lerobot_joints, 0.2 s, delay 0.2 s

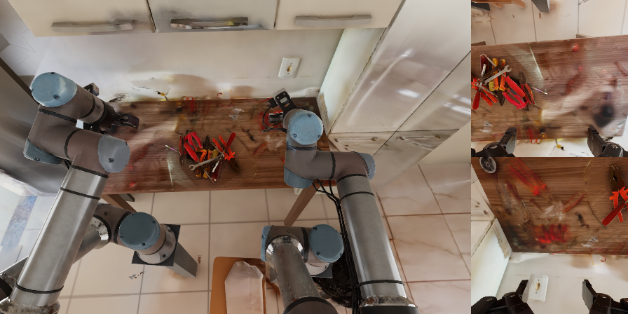R joints 92 -127 132 -141 -92 -2, 395 -171 375, 72 -2 -69, -4 100 -6, 71. L joints 78 -134 119 -98 -87 -12, 304 388 385, 40 -3 -92, 0 100 -3, 88. Camera -188 -22 1047, 51 3 -86, 6 -100 0
{"right_j1.pos": 91.5, "right_j2.pos": -126.6, "right_j3.pos": 132.0, "right_j4.pos": -141.3, "right_j5.pos": -91.9, "right_j6.pos": -2.4, "right_grip.pos": 81, "left_j1.pos": 77.7, "left_j2.pos": -134.3, "left_j3.pos": 119.1, "left_j4.pos": -97.8, "left_j5.pos": -86.7, "left_j6.pos": -11.9, "left_grip.pos": 100}

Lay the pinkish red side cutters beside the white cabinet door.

{"right_j1.pos": 115.4, "right_j2.pos": -97.3, "right_j3.pos": 116.7, "right_j4.pos": -134.7, "right_j5.pos": -103.9, "right_j6.pos": 8.5, "right_grip.pos": 81, "left_j1.pos": 98.2, "left_j2.pos": -105.5, "left_j3.pos": 118.7, "left_j4.pos": -114.3, "left_j5.pos": -101.3, "left_j6.pos": 4.2, "left_grip.pos": 100}
